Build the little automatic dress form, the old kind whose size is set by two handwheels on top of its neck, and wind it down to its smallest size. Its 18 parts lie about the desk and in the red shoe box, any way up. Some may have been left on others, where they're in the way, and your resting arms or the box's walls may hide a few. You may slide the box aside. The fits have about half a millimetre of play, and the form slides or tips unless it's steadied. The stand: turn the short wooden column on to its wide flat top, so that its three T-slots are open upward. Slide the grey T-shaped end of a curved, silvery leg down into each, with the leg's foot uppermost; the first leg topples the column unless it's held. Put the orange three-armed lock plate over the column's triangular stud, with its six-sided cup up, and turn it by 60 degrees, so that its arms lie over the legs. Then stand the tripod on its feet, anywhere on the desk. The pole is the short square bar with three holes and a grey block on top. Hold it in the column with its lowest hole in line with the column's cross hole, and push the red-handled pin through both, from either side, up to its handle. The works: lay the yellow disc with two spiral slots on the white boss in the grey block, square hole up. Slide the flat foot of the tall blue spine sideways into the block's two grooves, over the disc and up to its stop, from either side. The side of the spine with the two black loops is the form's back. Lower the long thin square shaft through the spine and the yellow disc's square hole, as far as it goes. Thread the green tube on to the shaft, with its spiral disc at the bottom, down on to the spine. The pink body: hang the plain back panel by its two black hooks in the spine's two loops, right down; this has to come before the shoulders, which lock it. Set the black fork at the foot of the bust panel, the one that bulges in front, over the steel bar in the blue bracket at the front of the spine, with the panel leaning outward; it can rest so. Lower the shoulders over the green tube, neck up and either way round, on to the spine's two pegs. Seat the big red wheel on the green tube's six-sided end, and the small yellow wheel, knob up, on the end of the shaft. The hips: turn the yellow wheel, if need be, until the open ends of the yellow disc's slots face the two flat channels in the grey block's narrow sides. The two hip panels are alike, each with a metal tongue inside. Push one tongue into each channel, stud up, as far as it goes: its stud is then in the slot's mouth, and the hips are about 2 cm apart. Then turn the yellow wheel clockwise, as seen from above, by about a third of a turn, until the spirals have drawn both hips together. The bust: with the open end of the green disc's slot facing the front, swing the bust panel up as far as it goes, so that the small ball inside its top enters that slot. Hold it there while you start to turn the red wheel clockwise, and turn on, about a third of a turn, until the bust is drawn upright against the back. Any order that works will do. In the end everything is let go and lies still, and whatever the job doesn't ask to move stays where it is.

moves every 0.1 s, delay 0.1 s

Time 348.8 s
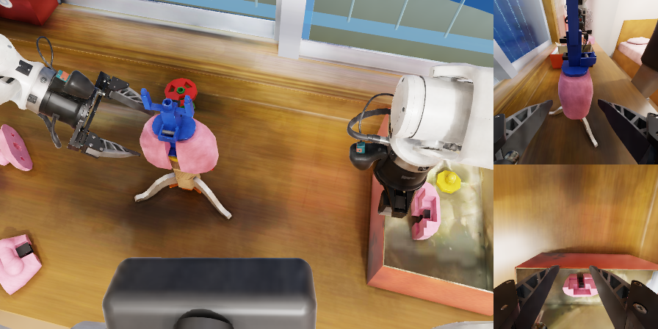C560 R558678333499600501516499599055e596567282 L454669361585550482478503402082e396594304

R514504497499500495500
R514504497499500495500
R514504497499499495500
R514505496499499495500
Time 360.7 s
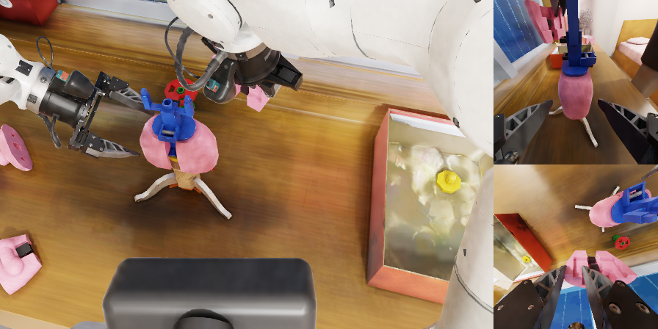C560 R505637361517596523417502556029e542545292 L454669361585550482478502402082e396594304

R484502503500497501490
R484502504500497500490
R484502504500497500490
R484502503500496500490
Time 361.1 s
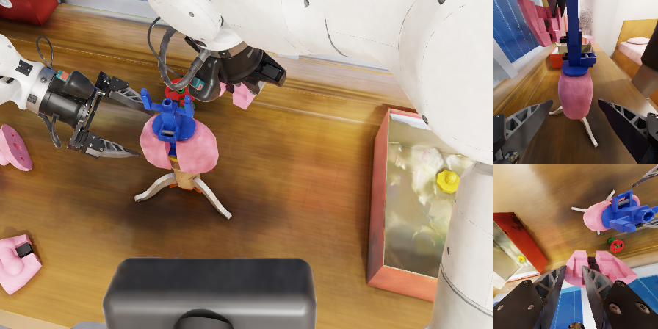C560 R499638363516596523415501553029e538547294 L454669361585550482478502402082e396594304

R487502502500497500490
R487502502499497500490
R486502502499497501490
R485502503500497501490
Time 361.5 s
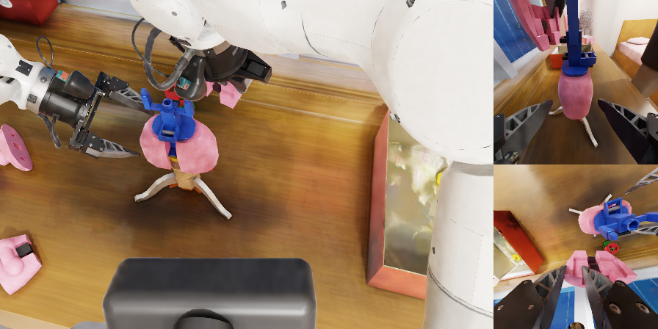C560 R494638364515596524413502549029e535549295 L454669361585550482478502402082e396594304

R486502502
R488502502500498500490
R489502501
R490502501500498500490
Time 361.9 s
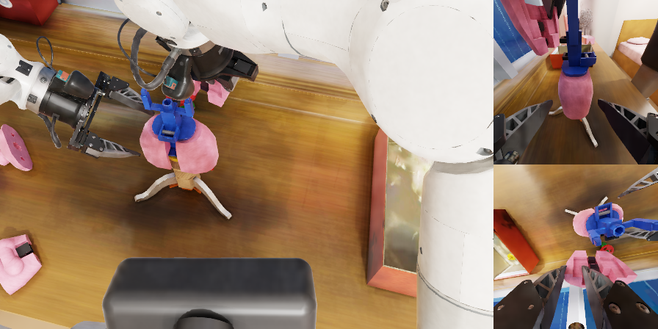C560 R490639365515596524412502547029e532550297 L454669361585550482478502402082e396594304

R491502501
R492501501500498501490
R492501501
R492501501500498500490
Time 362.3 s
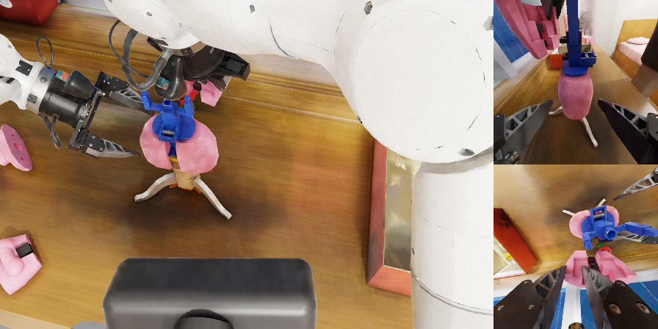C560 R487639366514596525411501545029e530551297 L454669361585550482478502402082e396594304

R494502500
R496502499e503504505
R496501498e504504505
R494501497
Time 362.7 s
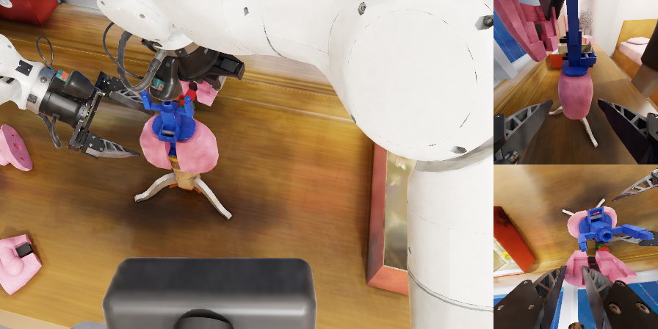C560 R485639366514596525410502543029e530552298 L454669361585550482478502402082e396594304

R495501498
R495501497499499501490
R495501497
R495501497
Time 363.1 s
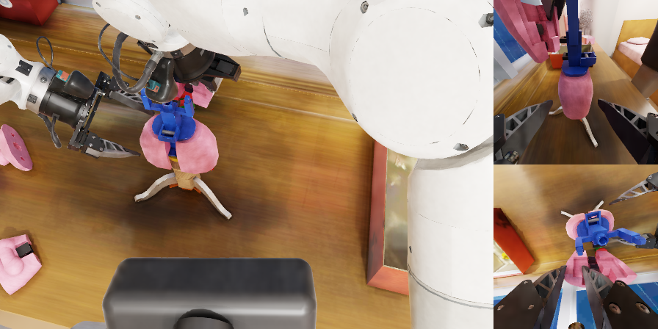C560 R484639365514596525410502543029e530553299 L454669361585550482478502402082e396594304

R495501497
R495501497
R495501497500499500490
R495501497
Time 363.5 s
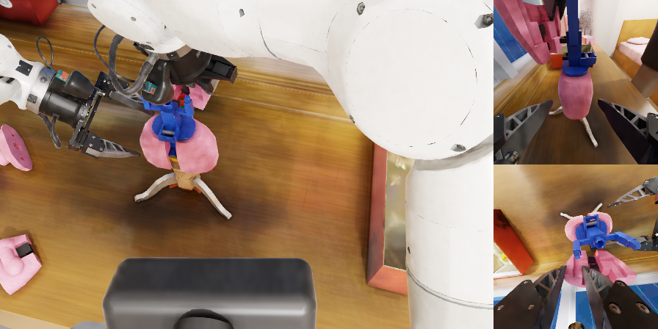C560 R482639364513596525409502542029e530553299 L454669361585550482478502402082e396594304

R496501498
R498500499e504502503
Re504502504
R498501499
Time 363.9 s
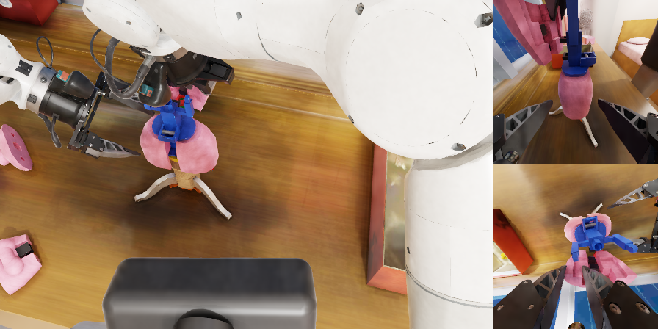C560 R482639364514596525409502542029e529553299 L454669361585550482478502402082e396594304

hold
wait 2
R498500498
R498500497
R498500496500499500490
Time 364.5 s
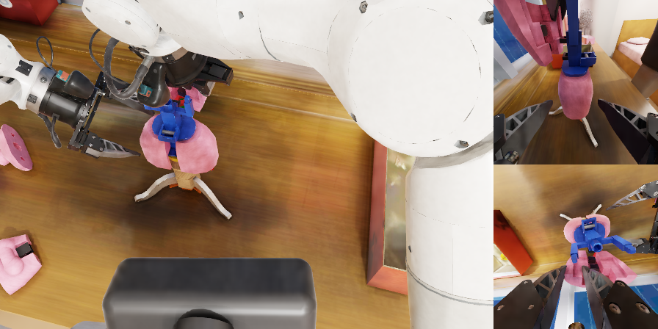C560 R481640363513596525409502542029e530553299 L454669361585550482478502402082e396594304

R498499496
R498499496501499500490
R498499497
R498499497
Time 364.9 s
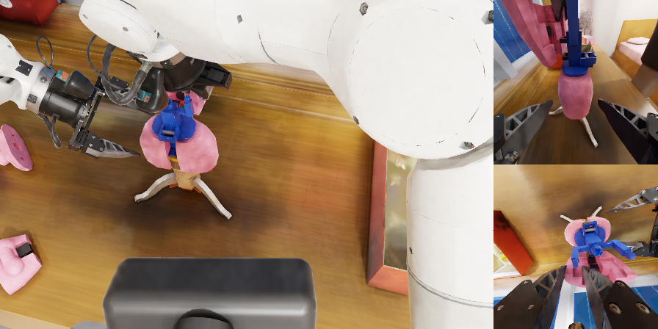C560 R481640362513596525409502541029e530553299 L454669361585550482478502402082e396594304

R498499497
R497499496
R497499497
R497499499500498501490e505501503
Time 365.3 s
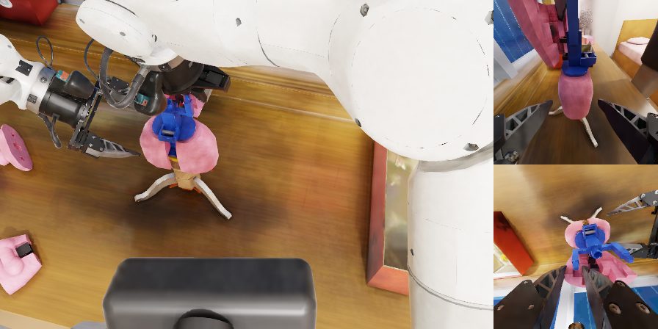C560 R480639361513596526409502541029e530552298 L454669361585550482478502402082e396594304

R497500499500496501490e505502503
R498501499499496500490
R498501499500495500490
R499500500500495500490
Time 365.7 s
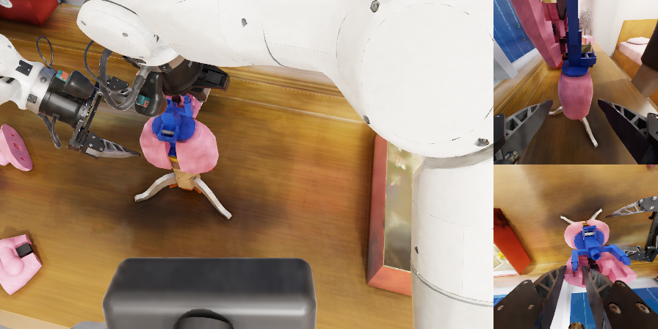C560 R479639361512596526407502536029e531552299 L454669361585550482478502402082e396594304

R500499500500495500490
R500499501500495501490
R499499500500495501490
R499499499500495500490
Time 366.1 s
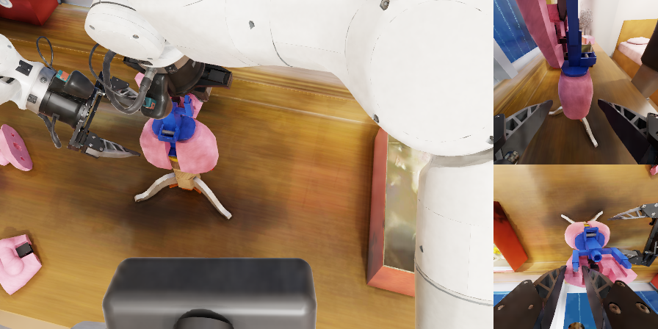C560 R479640361510596527404502529029e533552299 L454669361585550482478502402082e396594304

R499499498500495500490
R499499497500495500490
R499499496500495500490
R499499498500497501490
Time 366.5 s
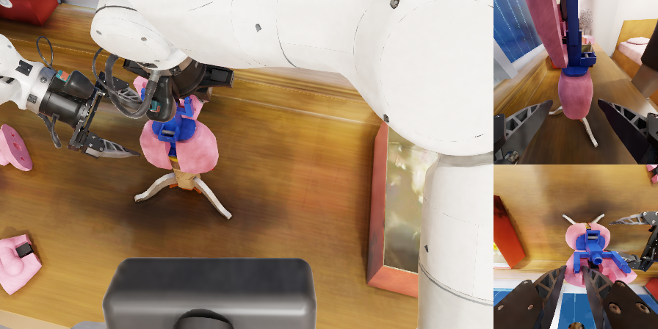C560 R479640360509596527403502522029e534551298 L454669361585550482478502402082e396594304

hold
hold
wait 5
R500500498
R499500496
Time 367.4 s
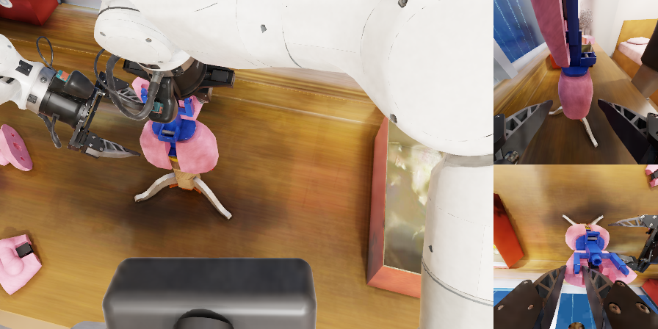C560 R479639359507596527402502521029e534551298 L454669361585550482478502402082e396594304

R499500496
R499500497
R499500497
R499500498
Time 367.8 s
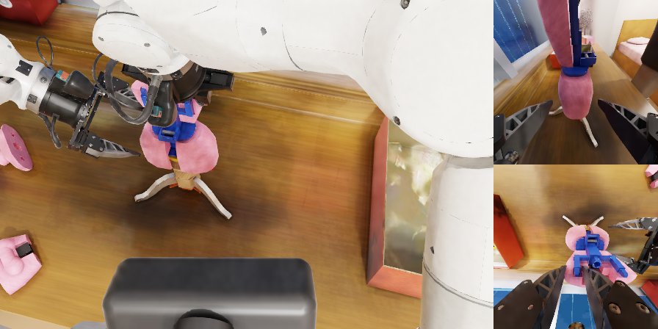C560 R479639358507596528402502520029e535551298 L454669361585550482478502402082e396594304

hold
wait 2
R500501499
hold
R501502500
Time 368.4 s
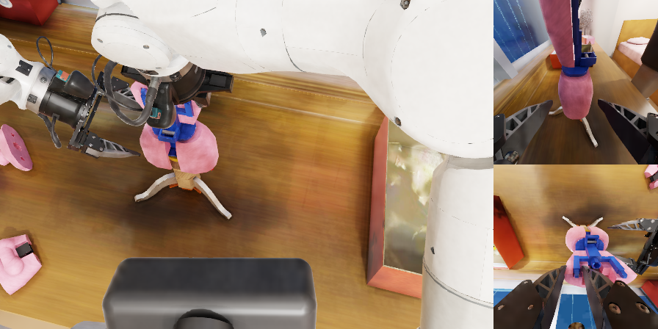C560 R479640358507596528402502521029e535550297 L454669361585550482478502402082e396594304

R501503500501499500490
R501504500
R502504500
R502504501
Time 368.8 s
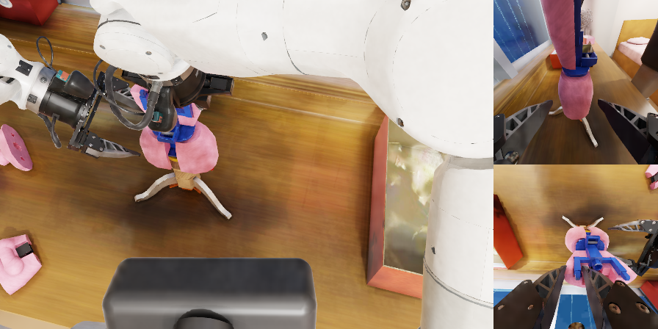C560 R479641357507596528402501520029e535550297 L454669361585550482478502402082e396594304

R501505501
R501505500
R501505500
R501505500
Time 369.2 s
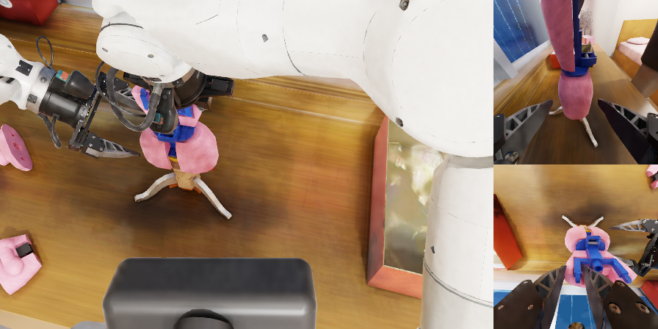C560 R479642358507596529402501520029e535551298 L454669361585550482478502402082e396594304

R501506500
R501505500
R501504499
R501504499
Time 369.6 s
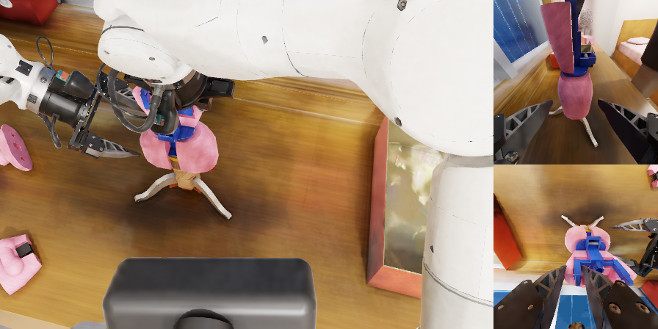C560 R479642358507595529402501520029e535551298 L454669361585550482478502402082e396594304

R501503499
R501503499
R501504499
R501504499
R501503499
R501503499
R501504499
R501504499
R501503499
R501503499
R501504499
R501504499
R501503499
R501503499
R501504499
R501504499
R501503499
R501503499
R501504499
R501504499
R501503499
R501503499
R501504499
R501504499499500499514
R501503499499500499510
R501503498499500499508
R501502499
R501502499
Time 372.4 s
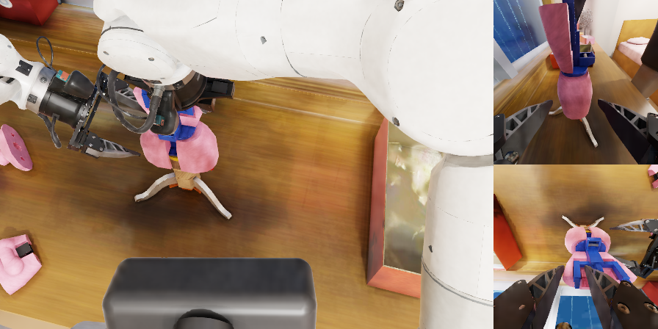C560 R479643358507596528402501520038e534551298 L454669361585550482478503402082e396594304

R501502500
R501502500
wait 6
L496502496502501502500
L492504492503502505500
L493504492503502504500
R500496498 L494503492503503504500
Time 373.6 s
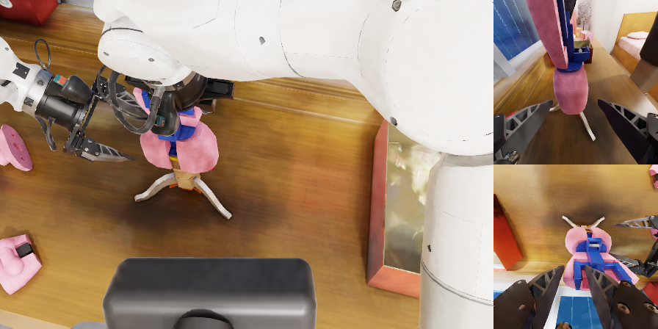C560 R479643358507596528402502520038e534551298 L451670359582554482476504403082e395592303

R499492497 L491505491503503505500
R498488497 L490504491503503505500
R498488498 L490505490503503505500
R499488498 L491505491504503505500
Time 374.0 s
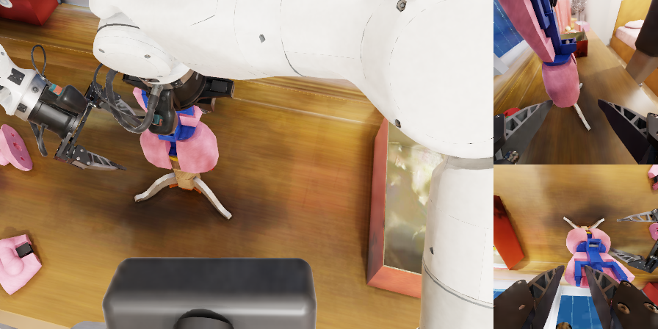C560 R479641357508596528402502520038e534550297 L447672356577561481472507404082e393589300

R499491498 L495503494502502503500
R499490498 L495502493502502503500
R499489497 L491504491503503505500
R498488498 L490505490504503505500
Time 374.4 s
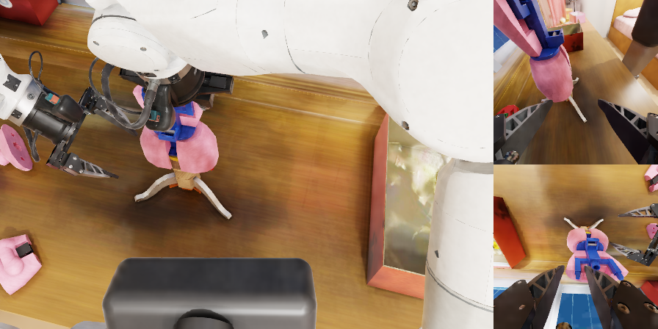C560 R479638356508596528402502520038e535549296 L444674353573566481468509406082e391587298

R498488498 L491505491504503505500
R498488497 L492505490503503505500
R499491498 L495502493502502504500
R499495500 L494503493502502504500
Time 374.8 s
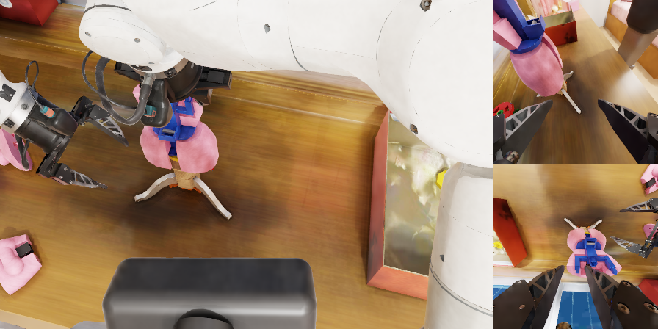C560 R478634354508596528402502520038e535548295 L440676349566573482463511408082e389584294

R499497500 L492504492503503505500
R499498500 L491505490503503505500
R499498500 L491504491504503505500
R499498500 L491505490504503505500
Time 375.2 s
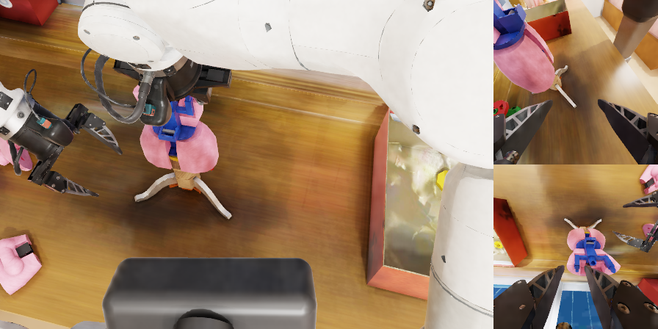C560 R478633354508596528402502520038e536548294 L436678346560578483458513410082e388582291

L495503493502502503500
L495503493502502503500
L491504492503503505500
L491505490503503505500
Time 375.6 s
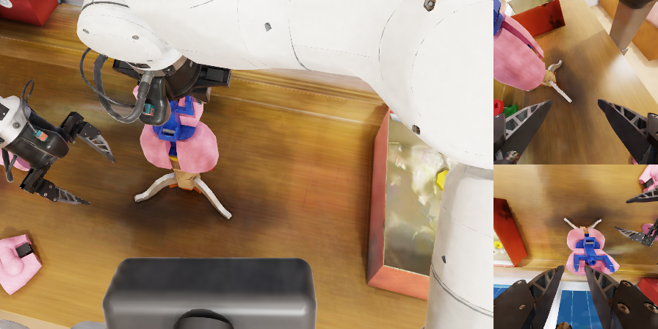C560 R478633354508596528402502520038e536548294 L433679343554583484454514412082e386581288

L492505491504503505500
L492505490504503505500
L495502493502502503500
L495503493502502503500
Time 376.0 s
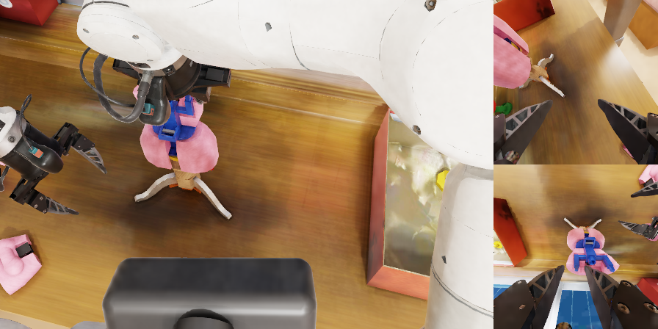C560 R478633354507596528402502520038e536547294 L429682339547587486449514415082e383580283

L492505492503502505500
L492505490503503505500
L492504491503503505500
L491504491504503505500
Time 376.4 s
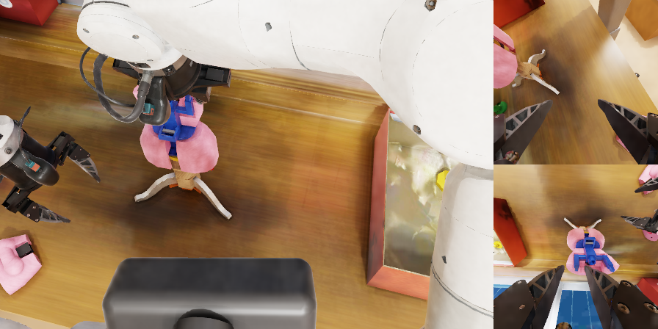C560 R478633354507596528402502520038e536547294 L425683336540591489445514418082e381580279

L495503493503502503500
L496503493502502503500
L492504492503503504500
L492505490503503505500
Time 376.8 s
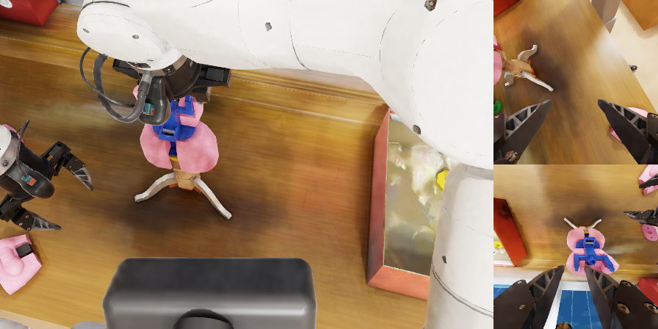C560 R478633354507596528402502520038e536547294 L421685333534594491441514421082e379581275

L492505491503503505500e497499489
L492504491504503505500
L495503493503502503500
L496503493502502503500
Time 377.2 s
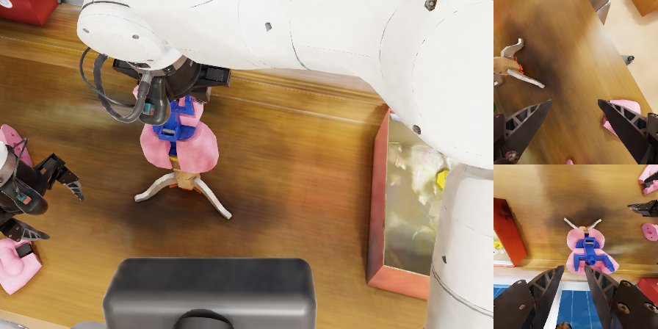C560 R478633354507596528402502520038e536547294 L417687330526596495437513424082e378581270

L492504493503503505500
L492505491504503505500
L493505490504503504500
L493505490503503504500
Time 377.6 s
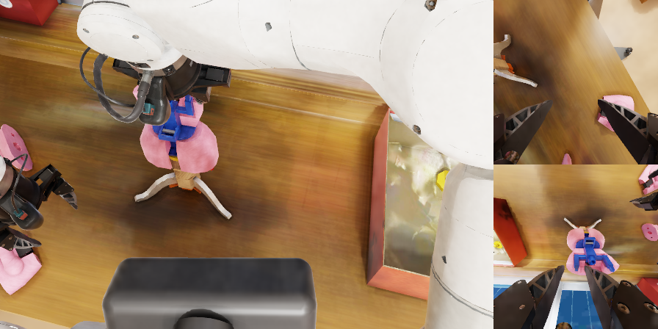C560 R478633354507596528402502520038e536547294 L413689327519598499433512427082e377581266

L495503494502502503500
L494502494502502504500
L491504492503503505500
L491505490504504506500
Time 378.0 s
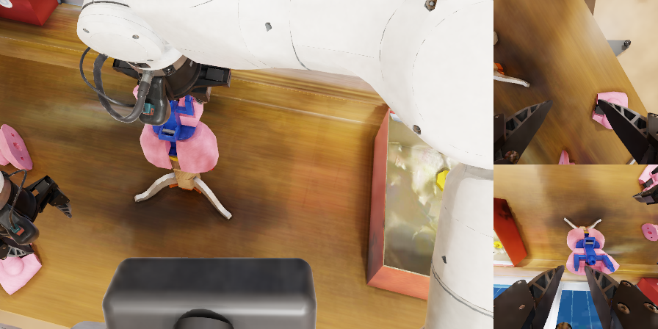C560 R478633354507596528402502520038e536547294 L410691324513599502430511430082e377579263

L491504490504503506500
L491504490503503505500
L494503493502502503500
L494503493502502504500
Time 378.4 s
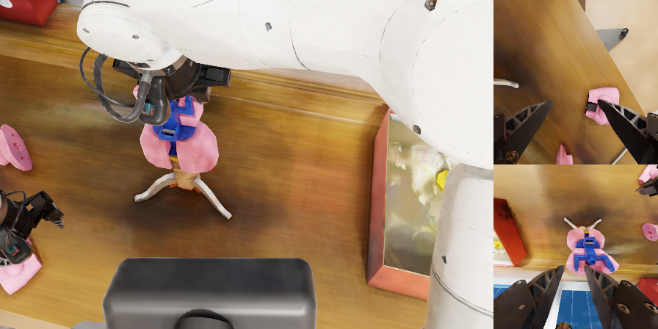C560 R478633354507596528402502520038e536547294 L406693320506600507426509433082e379574262

L492504492503503505500
L492504490503503505500
L492504491503503504500
L494503493502503504500
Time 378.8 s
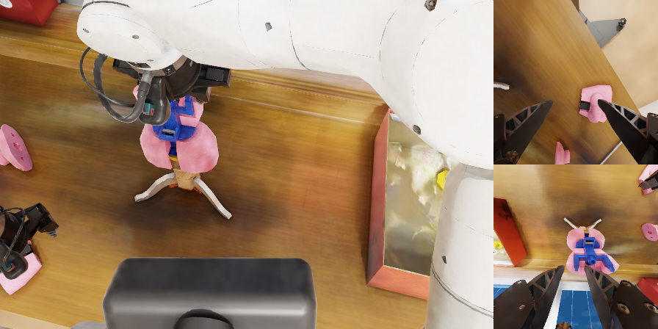C560 R478633354507596528402502520038e536547294 L403694317499599511423507437082e380572261

L494503493502502504500
L495502494501502503500
L496502494501501502500
L495502496502501502500
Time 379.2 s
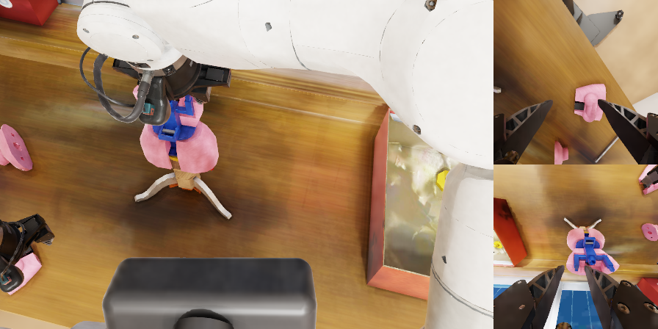C560 R478633354507596528402502520038e536547294 L400696315495599514421505439082e381570261

L496502495502502503500
L496502496501502503500
L498502496501501502500
L497502496
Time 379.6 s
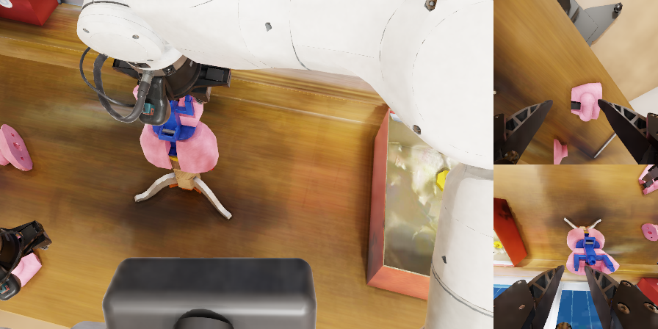C560 R478633354507596528402502520038e536547294 L398696313491598517419503441082e381569261

L497502496501501501500
L497501497
L498501497501501502500
L497501497
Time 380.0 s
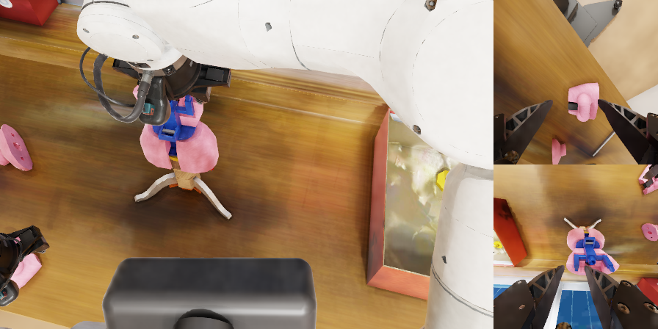C560 R478633354507596528402502520038e536547294 L397697312490598519419503442082e381569261

L497501495500501502500
L497501497
L498502497501501502500
L497502497
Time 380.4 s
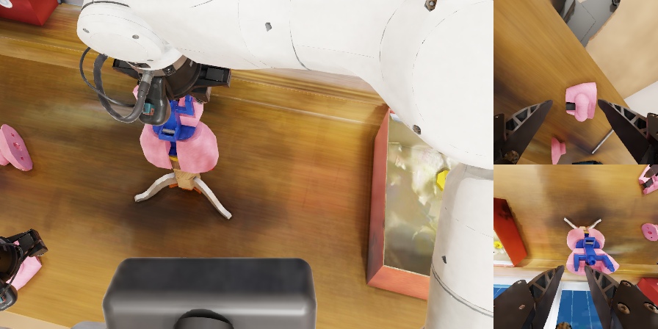C560 R478633354507596528402502520038e536547294 L396698312487597520418501443082e382568261

L498502495500501501500
L497501497501501502500
L498501498
L500500498
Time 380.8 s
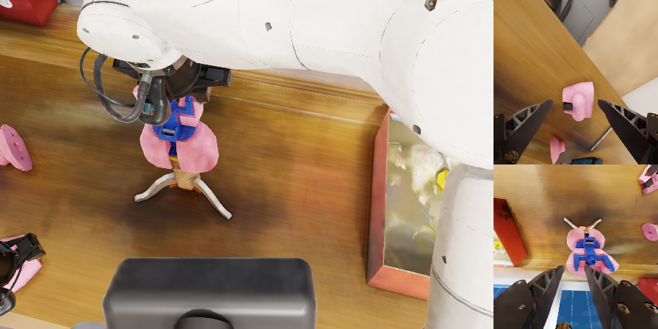C560 R478633354507596528402502520038e536547294 L395698311485597522417500444082e382568262

hold
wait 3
L499505500
L498510501
L496517502
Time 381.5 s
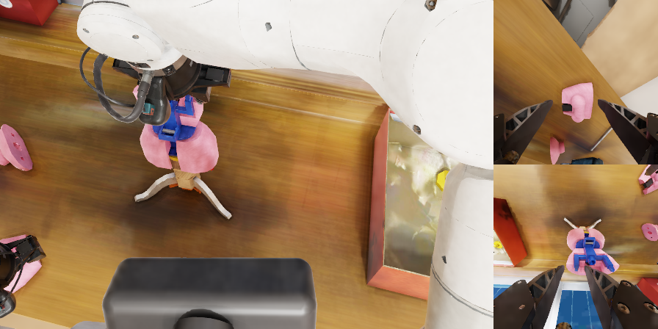C560 R478633354507596528402502520038e536547294 L395699310485597522417500444082e381569262

L495518503499499500500
L496514502
L496511503
L497511502
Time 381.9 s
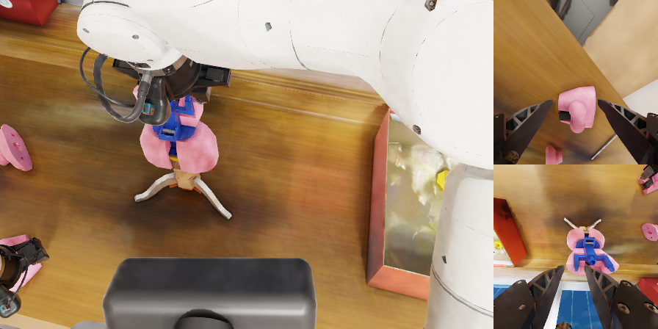C560 R478633354507596528402502520038e536547294 L393706311486597521418500443082e378576263

L497510502
L498508502
L498506501
L498507501
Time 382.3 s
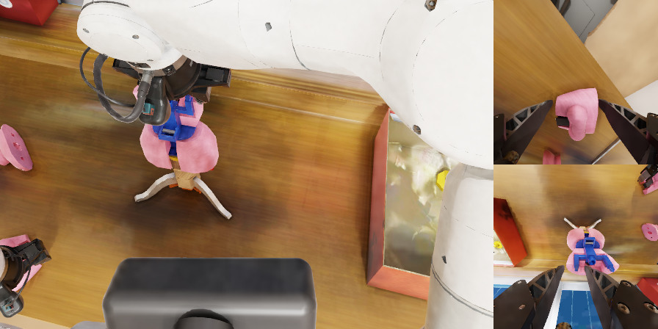C560 R478633354507596528402502520038e536547294 L393709312486597521418500443082e377580263

L498507501
L498507501
L499504501
L499502500
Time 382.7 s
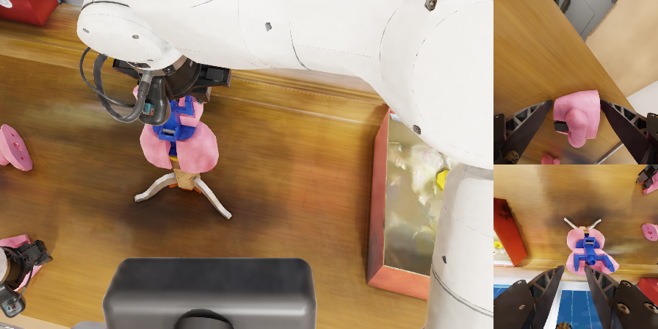C560 R478633354507596528402502520038e536547294 L392711312486597521418500443082e376583263

L499501500499500501460
L499501500499500501460
L500500500500500500460
L499500500500500500460
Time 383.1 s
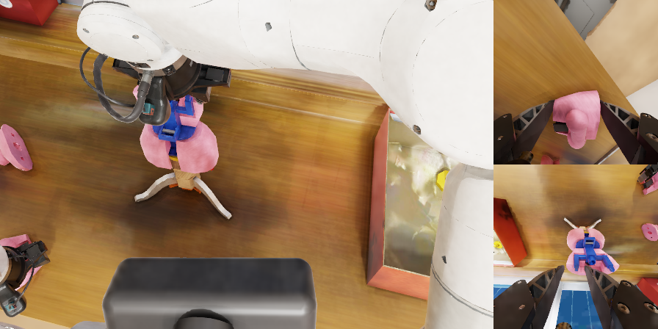C560 R478633354507596528402502520038e536547294 L392712312485597520418499443069e375583263

L499500500500500500460
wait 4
L500494500
L500488500
L502489501
